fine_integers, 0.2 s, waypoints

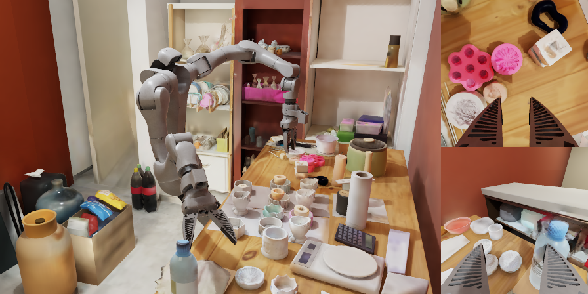R 178 -737 203, 52 -73 -44, -81 -58 0, 119. L 236 358 102, 5 -2 -100, -37 -93 1, 57. Base. Camera 478 -1609 821, -28 90 -34, 95 30 0
17765,-73695,20250,20625,-10599,12900,11869,23574,35754,10189,30689,-5916,783,5654,0,0,0

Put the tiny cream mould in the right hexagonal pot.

17739,-73670,20243,20627,-10597,12893,11869,21810,38048,9328,31164,-2896,703,5454,-22,22,-2
